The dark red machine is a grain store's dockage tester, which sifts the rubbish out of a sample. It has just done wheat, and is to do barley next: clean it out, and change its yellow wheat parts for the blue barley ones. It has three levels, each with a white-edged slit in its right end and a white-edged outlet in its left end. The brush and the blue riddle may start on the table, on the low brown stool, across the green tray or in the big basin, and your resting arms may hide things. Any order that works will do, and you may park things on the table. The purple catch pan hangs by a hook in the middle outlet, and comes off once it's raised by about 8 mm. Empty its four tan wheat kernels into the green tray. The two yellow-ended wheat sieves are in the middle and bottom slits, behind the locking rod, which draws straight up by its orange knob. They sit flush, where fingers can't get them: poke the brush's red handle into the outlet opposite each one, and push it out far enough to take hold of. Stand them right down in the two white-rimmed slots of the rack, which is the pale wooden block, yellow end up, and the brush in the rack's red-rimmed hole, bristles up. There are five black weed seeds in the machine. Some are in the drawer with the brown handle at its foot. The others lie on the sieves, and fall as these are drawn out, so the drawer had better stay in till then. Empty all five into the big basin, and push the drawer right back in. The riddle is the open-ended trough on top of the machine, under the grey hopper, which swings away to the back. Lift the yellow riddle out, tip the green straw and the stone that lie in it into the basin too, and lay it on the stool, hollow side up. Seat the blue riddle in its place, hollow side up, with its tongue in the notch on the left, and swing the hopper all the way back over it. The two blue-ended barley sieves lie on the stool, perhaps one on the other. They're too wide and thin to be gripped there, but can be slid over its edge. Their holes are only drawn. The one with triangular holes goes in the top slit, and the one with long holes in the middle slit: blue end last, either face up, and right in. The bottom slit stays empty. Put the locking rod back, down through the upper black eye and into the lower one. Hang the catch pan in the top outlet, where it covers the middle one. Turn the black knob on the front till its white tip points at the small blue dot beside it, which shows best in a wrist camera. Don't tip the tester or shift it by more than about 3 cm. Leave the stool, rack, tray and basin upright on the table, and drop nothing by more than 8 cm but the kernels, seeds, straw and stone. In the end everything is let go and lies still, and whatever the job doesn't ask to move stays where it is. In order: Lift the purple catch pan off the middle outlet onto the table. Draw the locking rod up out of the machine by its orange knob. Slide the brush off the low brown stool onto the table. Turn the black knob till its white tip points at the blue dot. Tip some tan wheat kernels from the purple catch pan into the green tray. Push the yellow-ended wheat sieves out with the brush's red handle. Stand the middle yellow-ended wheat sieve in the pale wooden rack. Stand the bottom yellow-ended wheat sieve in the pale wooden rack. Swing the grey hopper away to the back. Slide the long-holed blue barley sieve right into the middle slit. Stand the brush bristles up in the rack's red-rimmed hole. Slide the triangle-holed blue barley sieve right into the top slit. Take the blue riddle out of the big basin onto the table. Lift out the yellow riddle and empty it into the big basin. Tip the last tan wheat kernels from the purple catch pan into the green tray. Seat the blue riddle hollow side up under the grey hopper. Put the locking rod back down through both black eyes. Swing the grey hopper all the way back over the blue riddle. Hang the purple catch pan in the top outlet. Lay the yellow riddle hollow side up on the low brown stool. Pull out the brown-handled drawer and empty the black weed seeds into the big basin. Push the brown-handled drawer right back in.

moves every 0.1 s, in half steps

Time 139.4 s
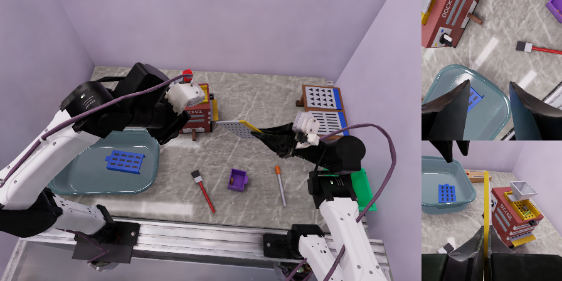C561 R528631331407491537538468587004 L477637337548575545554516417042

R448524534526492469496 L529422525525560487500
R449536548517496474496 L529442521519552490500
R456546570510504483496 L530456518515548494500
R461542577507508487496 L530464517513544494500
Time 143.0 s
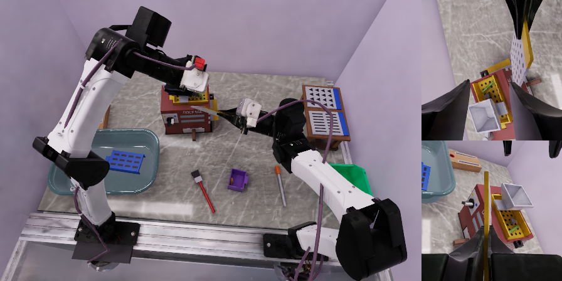C561 R507644354405500533528450582004 L495627360579560507470548418042

hold
L496502500
hold
R500504500
hold
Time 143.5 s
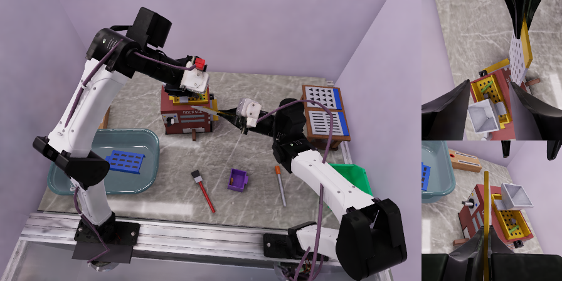C561 R507644354405500533528450582004 L495628360579561506470547417042

hold
L498496500
L498494500
L498494500
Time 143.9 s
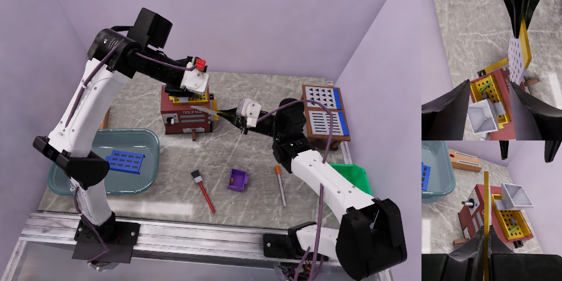C561 R507644354405500533528450582004 L495629360579561506470547417042

L498492500
L498492500
L498492500
L500496502
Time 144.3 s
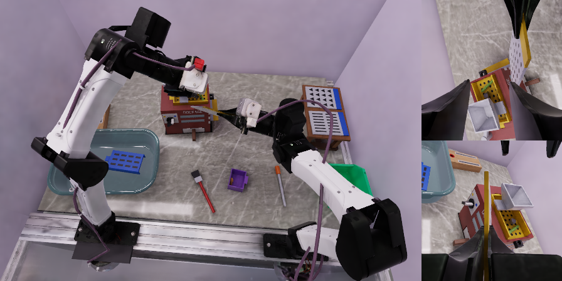C561 R507644354405500533528450582004 L495627360579561507470548417042

hold
L500502504
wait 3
L499506490506496501500
L498510480510490501500
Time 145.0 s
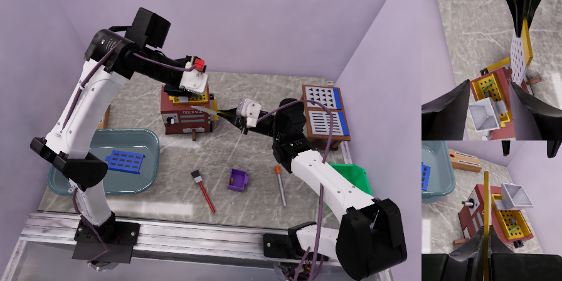C561 R507644354405500533528450582004 L494629360578562508471548417042

L492520453507492505500
L490512437506496503500
L499506438502502502500
L501510462
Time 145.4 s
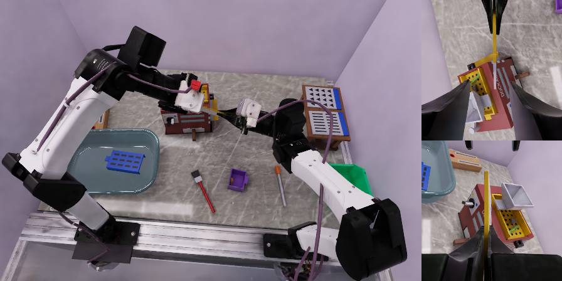C561 R507644354405500533528450582004 L491631351577563511471550418042

L506510485
L510512497
L510514497
L527516505498498498500
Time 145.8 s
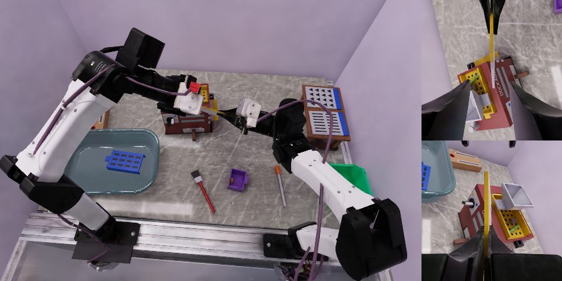C561 R507644354405500533528450582004 L491631351576563512471550418042

L540520511502496496500
L548522516503496496500
L538514516503496496500
L529510511502498496500
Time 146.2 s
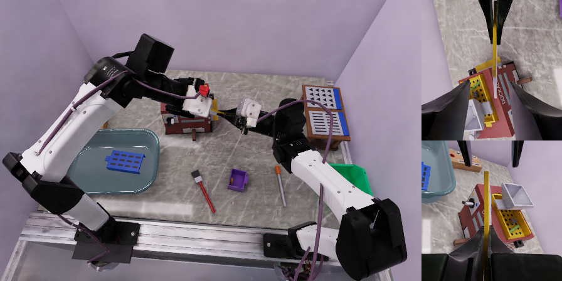C561 R507644354405500533528450582004 L495634352577562514473552419042

L525518505
L524528499494500503500
L524528495494502503500
L522522495494502503500
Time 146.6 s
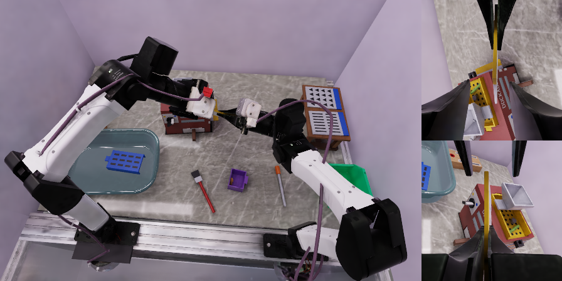C561 R507644354405501533528450582004 L497635352577562514473552419042

L520528498494502503500
L520532498493502505500
L520532498493502505500
L518526498493502505500
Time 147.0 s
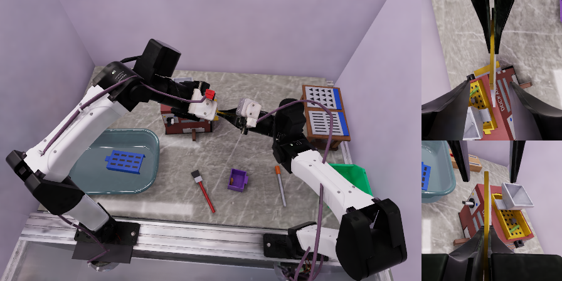C561 R507644354405501533528450582004 L498637352577562513472551419042

L514524500494500503500
L512524501494500503500
L512522501494500503500
L512518501
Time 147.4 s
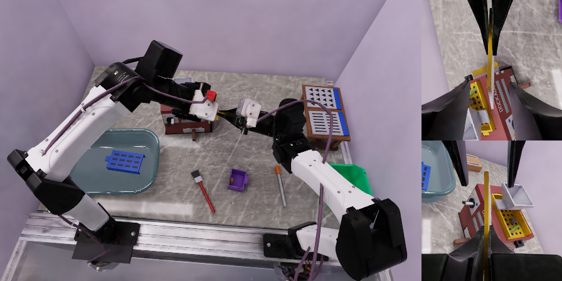C561 R507644354405501533528450582004 L499638352577563512472550418042

L510514501
L508512501
L504506502
hold
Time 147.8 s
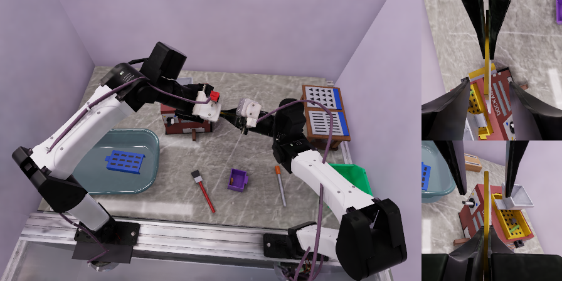C561 R507644354405501533528450582004 L500640352576564511471548417042

hold
hold
hold
L500498500500500500460
L500498500500500500460
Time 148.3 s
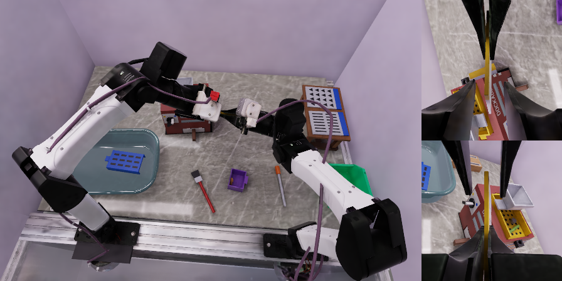C561 R507644354405501532528450582004 L500640352576564511471548417017

L500498500500500500470
hold
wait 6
R500500502498500500522
R500500502498500500522
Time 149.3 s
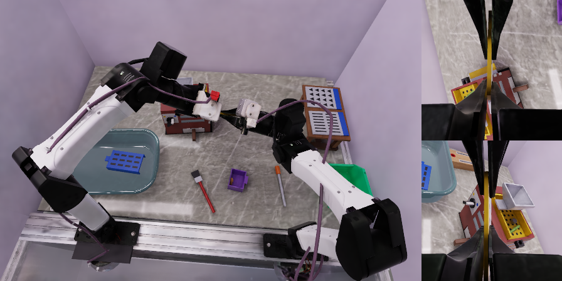C561 R507644354405501532527450582014 L500640352576564511471548417004

R500500502498500500520
L500494500
L502488500
L502488500
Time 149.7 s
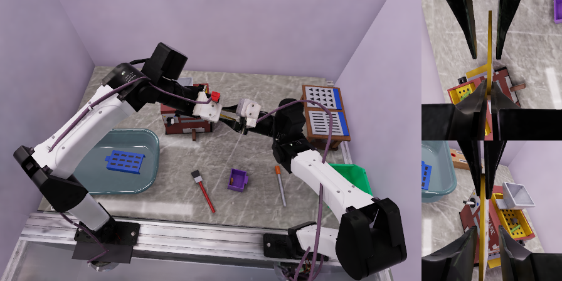C561 R507645354405501532527450582025 L500641352575565510471547416004

L502488500
L500492500
L500494500
R512474484 L500494500
R524452467 L500494500
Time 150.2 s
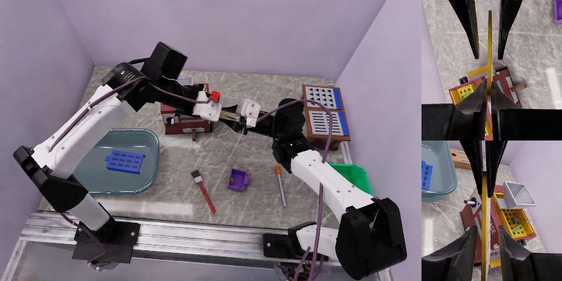C561 R507645354405502532527452583025 L500641352576565510471547417004

R536430451502502500500 L500494500
R532424452 L500494500
R540430447504498502500 L500494500
R548452446 L500494500
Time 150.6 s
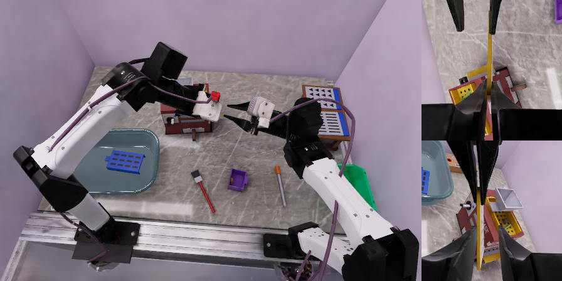C561 R513634349406500535530449581025 L500641352576565510471547417004

R559464440490496499500 L500494500
R548466446492496499500 L500494500
R540462433494494501500 L477478507503492494497
R535466425492492501500 L453462514503482488497
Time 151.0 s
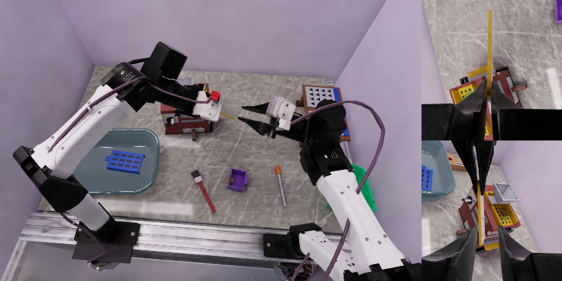C561 R522629343407500537532451581025 L500639352576564511472548417004

R542470416490492501500 L430446521502474484497
R536474429492494501500 L434458520500476486497
R527484438484496504500 L432468522494472487497
R522498449475496507500 L434484522490472487497
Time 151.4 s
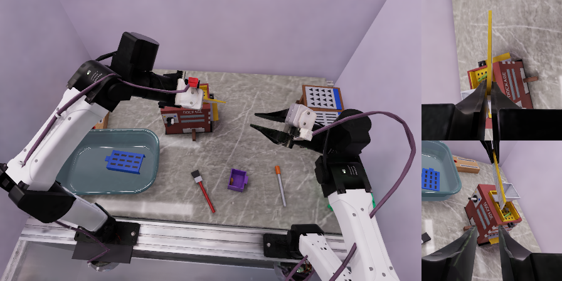C561 R528625334407500538534454582025 L490628354580555523486555418004

R527508456467500510500 L428490525486468486497
R522518481463502512500 L415490528488464481497
R508526501459502515500 L411486527491462479497
R498536516459500515500 L420490524491466479497
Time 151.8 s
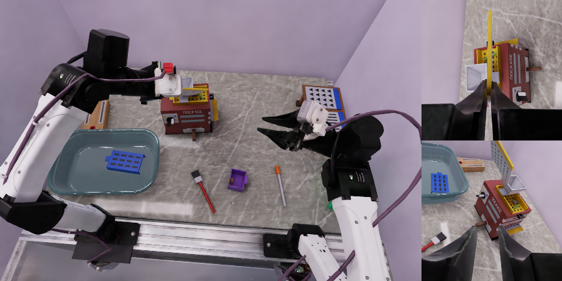C561 R533625332409500541539468586025 L477624358579549536504555416004

R494546533460504517500 L420500526493466479497
R495552545458508517500 L421512530493466477497
R495548545464508516500 L427524531491468479497
R493542545466510518500 L425526533491468477497
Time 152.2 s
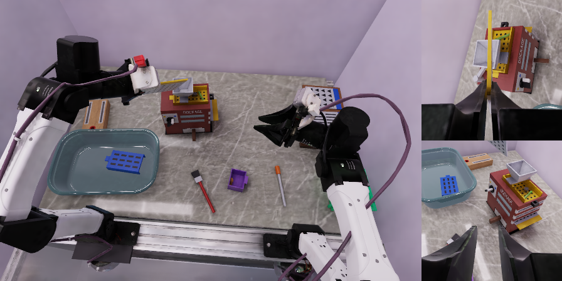C561 R532633339410502544544491589025 L464623360576542549524553419004

R493538543470512518500 L426526535495468476497
R493536539474510517500 L429530533495470476497
R493540541472512519500 L423532533495468476497
R493540541470512520500 L423528533497466474497
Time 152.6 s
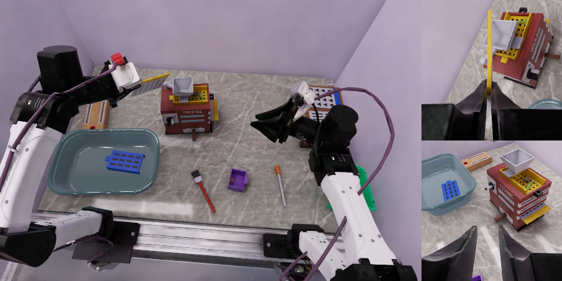C561 R532639346413502549549509587025 L452626364571535561541550424004

R490538537474510519500 L425528533497468476497
R490536537474512519500 L421530534497468476497
R490538535472512521500 L419530534497468474497
R490536531474512521500 L423532533497468476497
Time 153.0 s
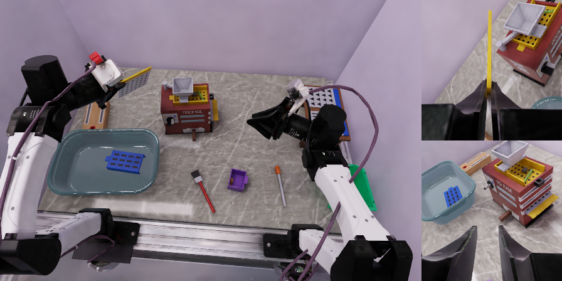C561 R531646352416502554552528581025 L440629367563527573558545432004

R489536529474512521500 L419534532497468474497
R489536529475512523500 L417532532497466474497
R489532526478510521500 L419530532499468474497
R489534526477512523500 L415532532499466474497
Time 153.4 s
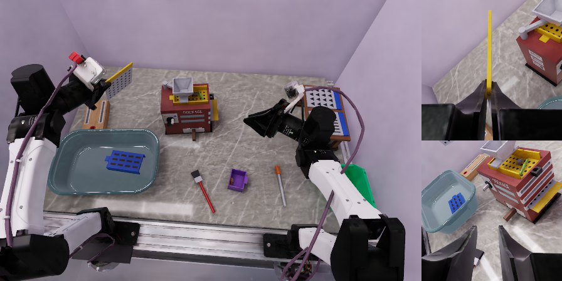C561 R530653356419503558553545572025 L427633371553521582572539443004

R489534524477512525500 L415534530499466474497
R488530520479512523500 L417532528499468474497
R490532517479512525500 L413534529499466474497
R490530515479512525500 L411540531499466474497
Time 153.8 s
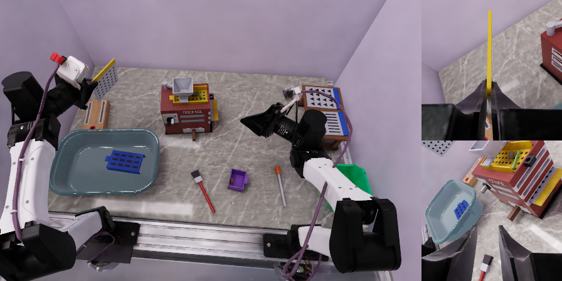C561 R529660360422503563552561560025 L415635374542515590584532456004

R490528515481510524500 L413546531497466474497
R490526513481510524500 L411560533497466474497
R489522511483510526500 L409572533495464474497
R491522507483512526500 L403578532495462474497
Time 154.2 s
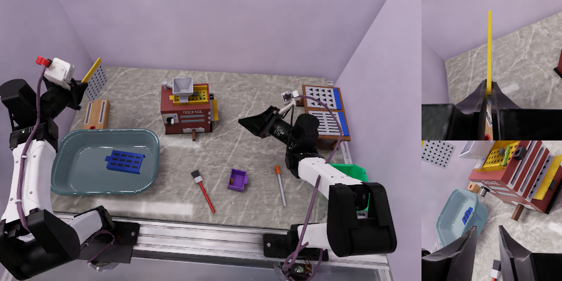C561 R528666362426504567547574548025 L405641377531511594591524467004

R492512503490508519500 L422564525495468478497
R493516505488510522500 L424564525498470480497
R493518505487510526500 L424570523500470480497
R490520503487510524500 L430570521498472482497
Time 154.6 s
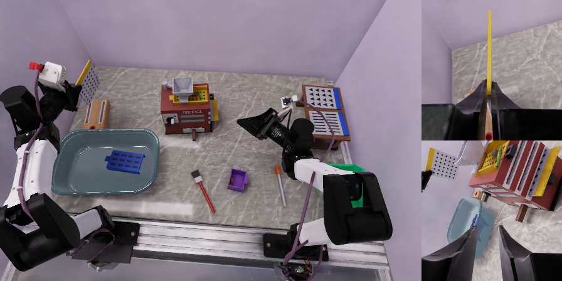C561 R528671364429503571541584537025 L397647380522509597596517477004

R492528501481512528500 L426582519496470480497
R492522501480514533500 L427580517498470482497
R494524501478516539500 L425580517500468482497
R494528501475516543500 L425586515500468482497
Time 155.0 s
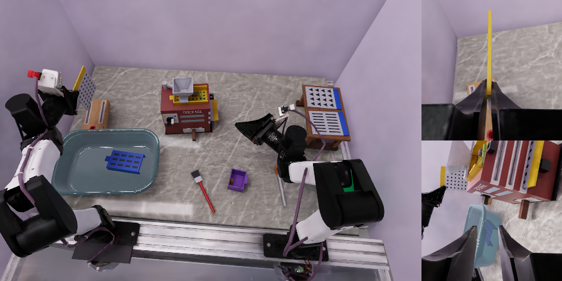C561 R526678364434505575530593520025 L389657383513509599598510486004

R493524511475518545500 L425584513500468482497
R490518521479518547500 L427578511500470484497
R483510544487516540500 L431568508500472484497
R477508561494512533500 L436562506500472486497
